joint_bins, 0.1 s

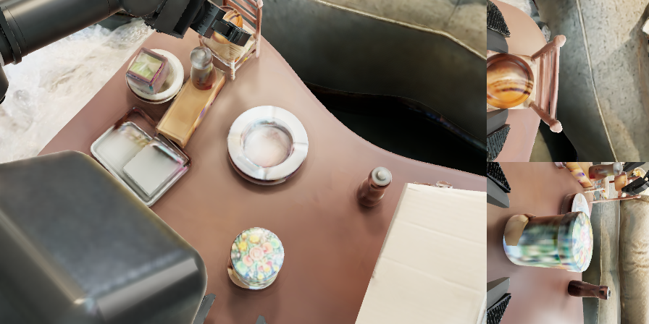R joints 14 -19 68 -66 -9 -40 -58, 194 -52 55, 94 8 -34, 9 -100 0, 82. L joints -59 29 -64 -57 77 46 18, 627 217 139, 49 -9 -87, -18 -98 0, 67. Camera 86 -119 1135, 30 16 -94, 48 -88 0

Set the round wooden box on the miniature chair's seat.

128 128 128 128 128 128 128 255 128 127 127 131 127 126 126 156
